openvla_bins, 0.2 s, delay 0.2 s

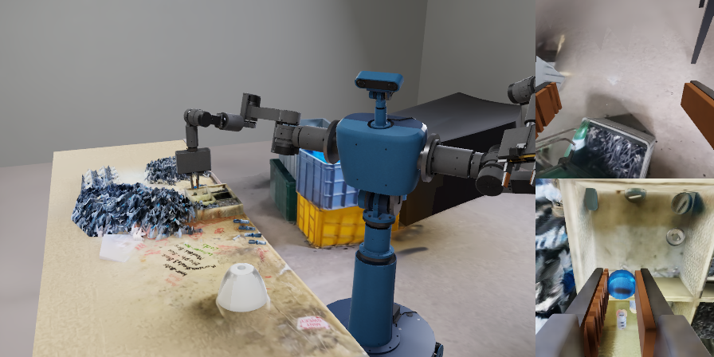R -297 29 2090, 1 94 35, 93 -13 33, 14. L 638 8 1300, -36 89 -28, -52 6 85, 68. Base. Camera 815, 0 -94 -34

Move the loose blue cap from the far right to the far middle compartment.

156 139 102 127 126 127 0 128 128 128 128 128 128 255 128 128 128
